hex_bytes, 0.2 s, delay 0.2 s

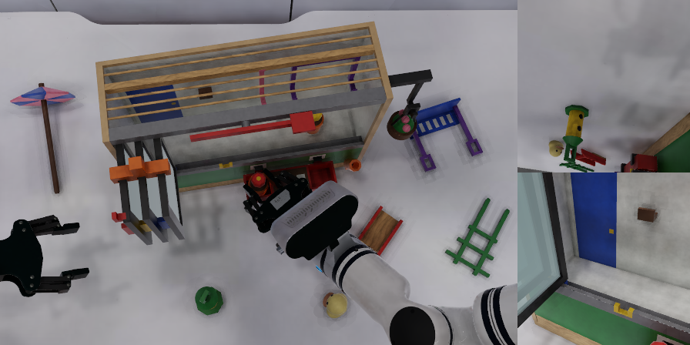R 0 789 225, -53 56 64, 77 0 63, 28. L -238 726 122, 84 50 22, -31 10 95, 54. Camera 868, 0 96 30, 100 0 0

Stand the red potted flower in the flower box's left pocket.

8008008008168057F434E80080080080080080001D
